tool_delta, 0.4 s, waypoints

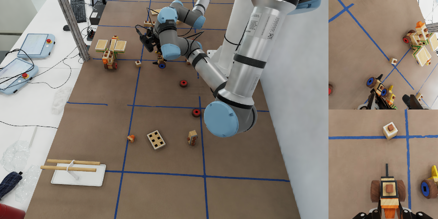R 6 914 1057, -7 100 2, 6 -1 100, 31. L -55 724 927, -24 84 49, -61 -52 60, 65. Camera 1007, 0 82 58, 100 0 0

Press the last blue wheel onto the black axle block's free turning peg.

R499500507500500500469 L500500500500500500501
